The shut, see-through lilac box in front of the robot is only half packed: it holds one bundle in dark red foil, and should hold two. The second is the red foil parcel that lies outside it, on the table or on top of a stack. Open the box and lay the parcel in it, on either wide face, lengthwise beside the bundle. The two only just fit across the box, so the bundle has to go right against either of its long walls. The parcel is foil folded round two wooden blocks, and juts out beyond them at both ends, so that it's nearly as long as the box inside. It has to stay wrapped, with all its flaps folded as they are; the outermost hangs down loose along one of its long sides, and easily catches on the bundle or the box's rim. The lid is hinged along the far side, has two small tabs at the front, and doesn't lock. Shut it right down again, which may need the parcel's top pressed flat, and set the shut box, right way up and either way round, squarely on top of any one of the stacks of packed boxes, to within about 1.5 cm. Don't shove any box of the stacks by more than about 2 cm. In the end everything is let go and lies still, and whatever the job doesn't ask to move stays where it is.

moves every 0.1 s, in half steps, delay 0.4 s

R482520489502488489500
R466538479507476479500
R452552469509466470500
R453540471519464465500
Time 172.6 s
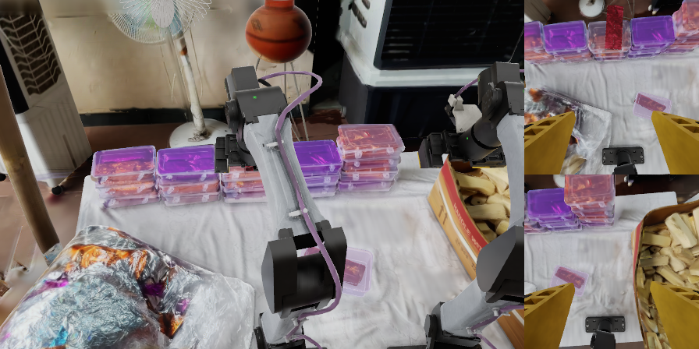C542 R598640418496588547600502504093 L498640415499587549600500502093

R460532478524464462500
R463534484524466460500
R464538488522468460500
R464538488522468460500
R466538487524470462500
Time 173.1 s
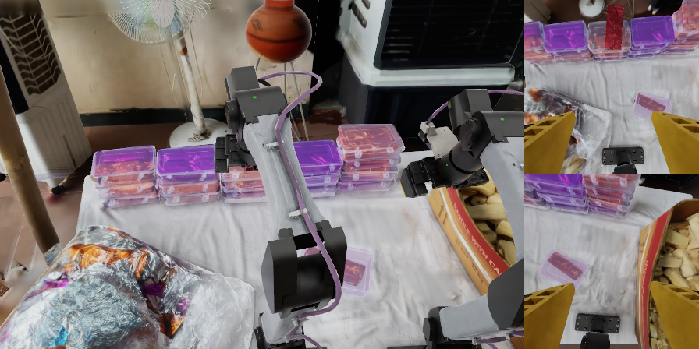C542 R588651411497589546597491523093 L498640415499587549600500502093

R468538487524470462500
R468536487525472464500
R466536487525472464500
R464536488525472466500
R466538487525474468500
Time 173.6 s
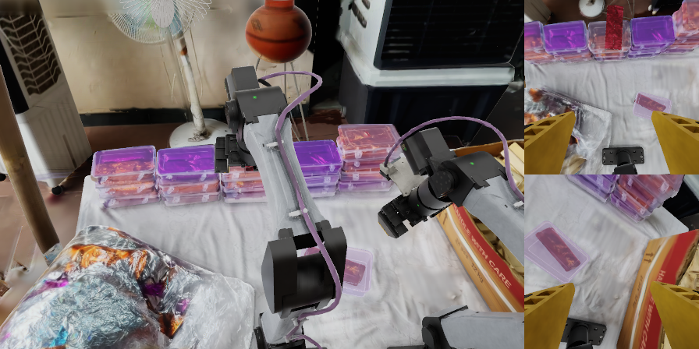C542 R576665403503585553580466550093 L498640415499587549600500502093

R466536487527476469500
R464536488527476469500
R461538486525476470500
R460540488523478470500
R462538490524480472500
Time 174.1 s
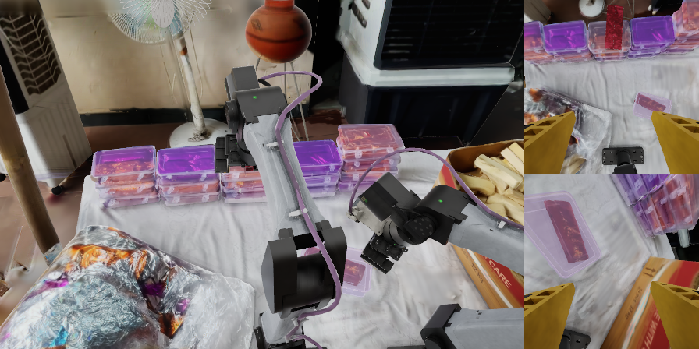C542 R567675398506580559555448565093 L498640415499587549600500502093

R468532491522482476500
R475524494521486482500
R486508502519494491500
R490508504517494491500
R492506501515494492500
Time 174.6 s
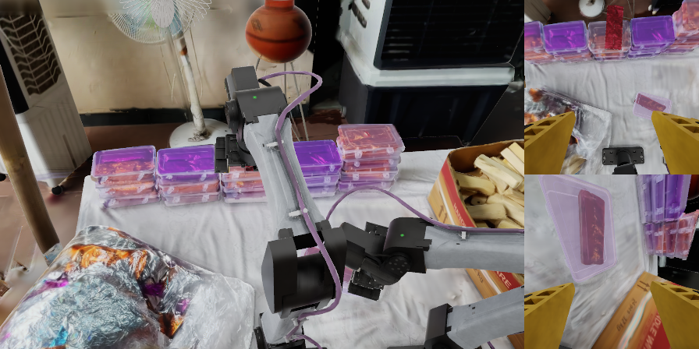C542 R557686392508574567525434571093 L498640415499587549600500502093

R491510497513492490500
R494510499513494490500
R496508501513496490500
R496508501513496490500
R496506501513494490500
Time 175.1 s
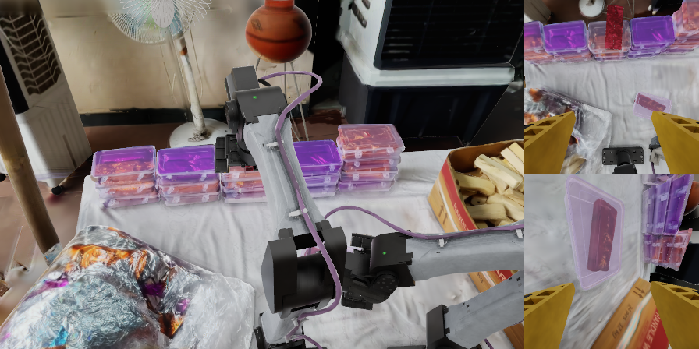C542 R552690390506570571513429569093 L498640415499587549600500502093

R498506500511494492500
R503502504511498494500
R507498505511500494500
R509496505509500494500
R509496505509500494500
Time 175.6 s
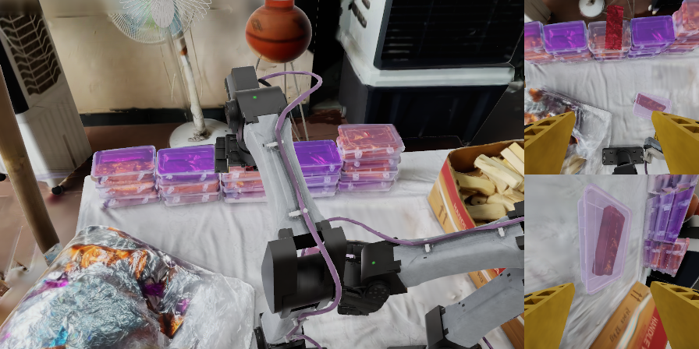C542 R549693388506569572506427568093 L498640415499587549600500502093

R509496505509500494500
R509496505509500494500
R509496505507500495500
R507498503506502497500
R504498501
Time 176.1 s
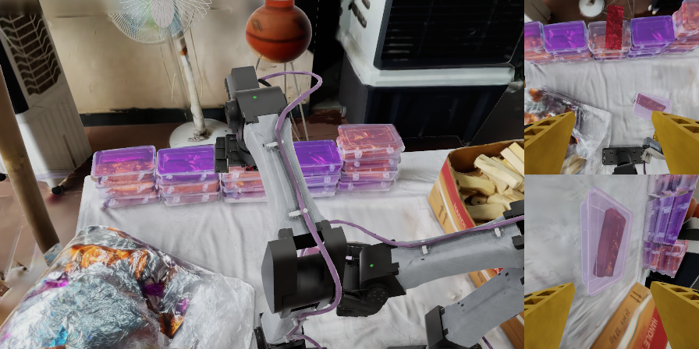C542 R549693388505568573505427568093 L498640415499587549600500502093

R504500501
hold
hold
hold
R509522507
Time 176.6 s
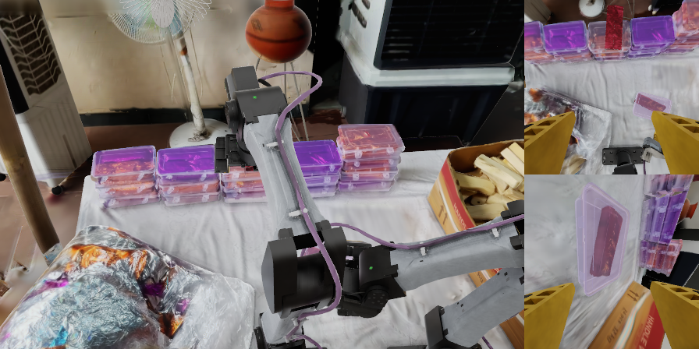C542 R549693389506565576504424565093 L498640415499587549600500502093

R514546514
R513554516
R500548522
R488526526499498506500
R485512531499498506500
R495502531501492506500
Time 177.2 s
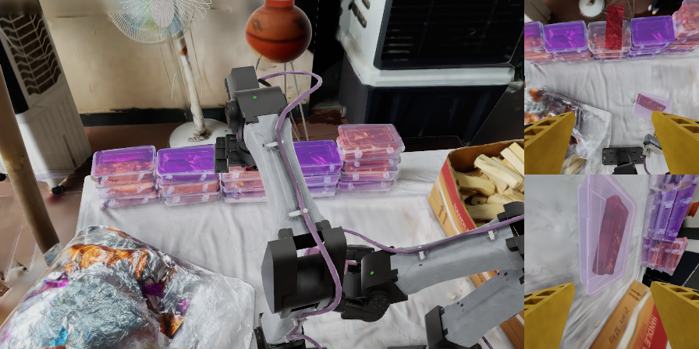C542 R554699390509565576503424565093 L498640415499587549600500502093

R507500529503484504500
R515498528505478503500
R509492529505474505500
R499490531505472505500
R492490528505474505500
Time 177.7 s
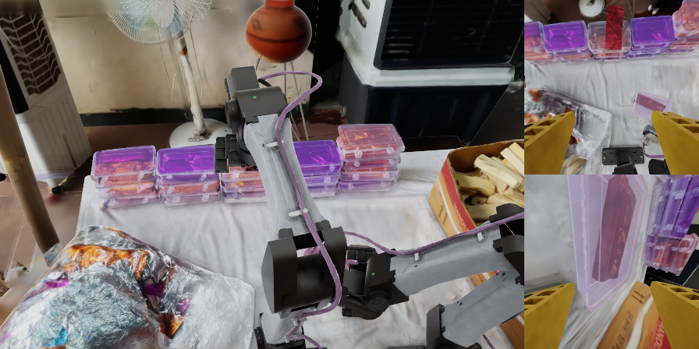C542 R556703394510564577504423564093 L498640415499587549600500502093

R486490525505474505500
R479490518503478506500
R479488518503480508500
R479488518503480508500
R483488519504482510500
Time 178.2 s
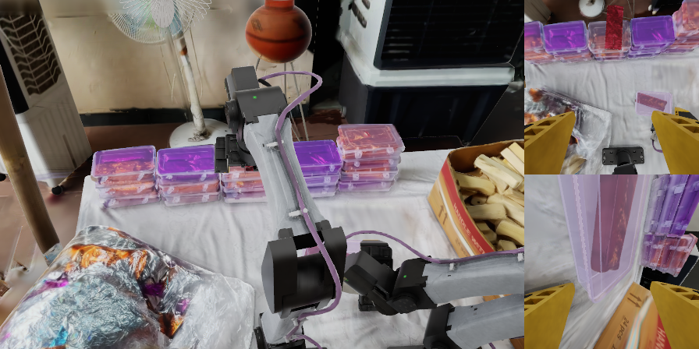C542 R563703399505561579498421561093 L498640415499587549600500502093

R483486521504480510500
R483488519504480510500
R478488514504482510500
R473488508504484510500
R473488506502486510500
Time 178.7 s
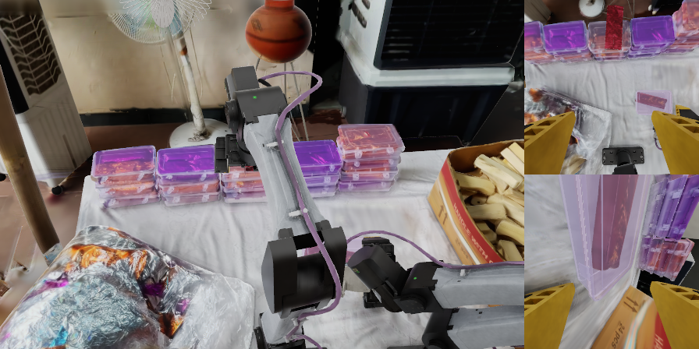C542 R565703401501560580494420560093 L498640415499587549600500502093

R475488506502488510500
R475488506502490512500
R475488506502490512500
R479488505502492510500
R485490505503494508500
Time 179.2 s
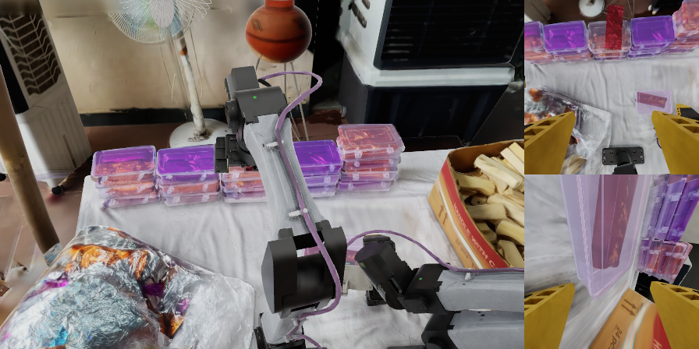C542 R565703403498559581491420559093 L498640415499587549600500502093

R490492504503498506500
R494494503
R498496502
hold
hold
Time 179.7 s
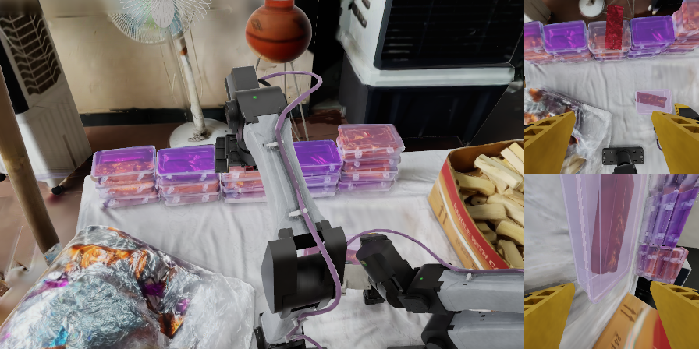C542 R562702403492559581491419558093 L498640415499587549600500502093

hold
R484498499500512500490
R465498496500522500491
R464492504502520500495
R478482514505520503500
R501470516509518505500
R504468514507514503500
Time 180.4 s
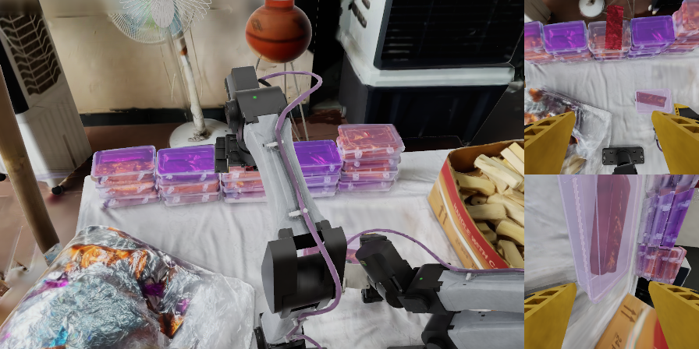C542 R561703403492559580492419559086 L498640415499587549600500502093

R508464511506510499500
R509458509504508497500
R513448506503508495500
R515444504503508493500
R515442518485508492487
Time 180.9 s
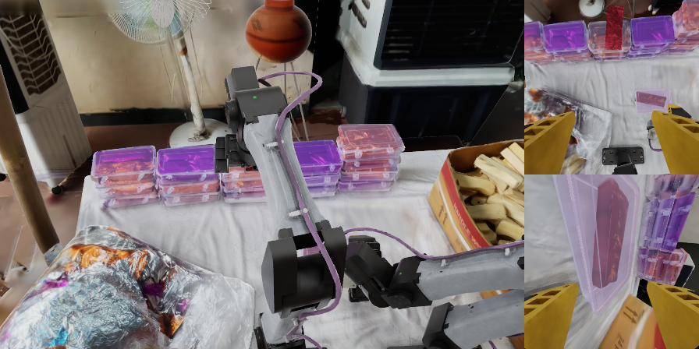C542 R556702403495560580496420559084 L498640415499587549600500502093

R518442534468506491487
R515444542454504489481
R508462535443494487487
R504488522433488485483
R505498515429486487489
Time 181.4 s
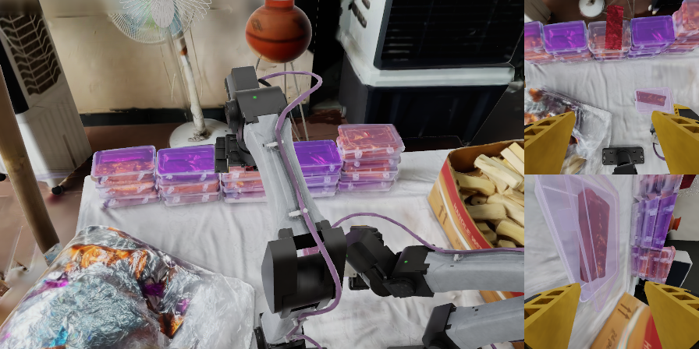C542 R556692406496560580501420560075 L498640415499587549600500502093

R504502514427486489476
R504504512428486491481
R504508510428486491490
R505512507428486493500
R505518507426488494500
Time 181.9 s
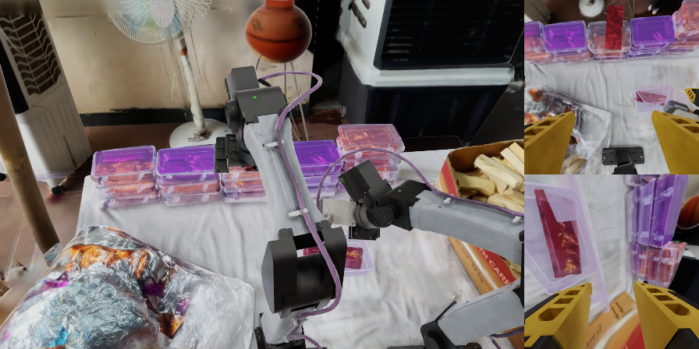C542 R556681420499579561505439579044 L498640415499587549600500502093

R508524509426490494500
R498532511428490495500
R491540509432490495500
R489548508445490497500
R493554509455492495500
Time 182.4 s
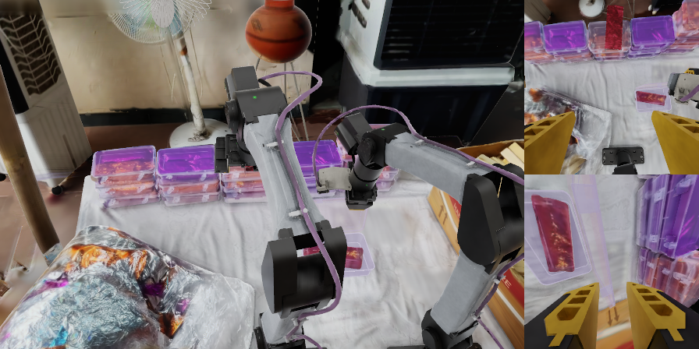C542 R556679435499595530502470595030 L498640415499587549600500502093

R503546504463494496500 L501510528
R507536507471496497500 L501522557
R509528507475496496500 L501530581500502502500
R509514478475496496485 L501532593
R506504450475496496485 L497526596507500503500
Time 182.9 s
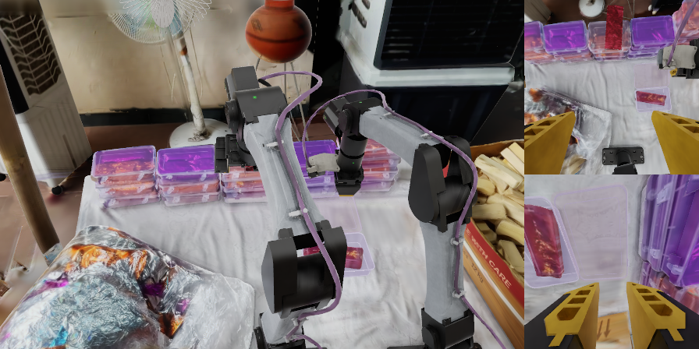C542 R553686447498599512500488599030 L498640415499587548600500502093

R508498426475496496492 L497518596509498503500
R498506403475496496500 L496514600511498502500
R487508385479496497500 L497510604511498504500
R473502381486496500500 L497506604513498504500
R460500389492496503485 L496508602513498504500
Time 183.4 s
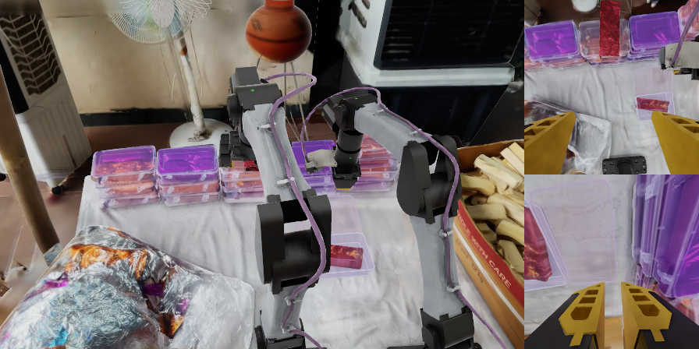C542 R553689452499600509500491600015 L499650429502590544600499498093

R459504397494500503485 L498510600511498504500
R464512403494502503500 L498510600511498504500
R466514402492502501500 L500512601509498505500
R468514400492502501500 L498514600509498503500
R471512405492504501500 L499512593509498503500
